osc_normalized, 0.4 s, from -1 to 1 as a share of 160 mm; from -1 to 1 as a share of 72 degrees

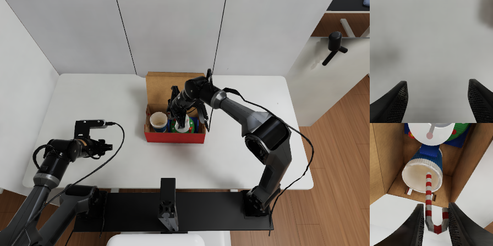R 300 17 185, 10 42 -90, -97 -16 -18, 23. L 173 290 170, 42 0 -91, 1 -100 1, 60. Camera -143 -25 933, 48 -2 -88, -1 -100 1

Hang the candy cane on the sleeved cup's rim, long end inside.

[0.028, 0.166, -0.235, 0.034, 0.021, 0.028, 0.69, 0.000, 0.000, 0.000, 0.000, 0.000, 0.000, -0.21]
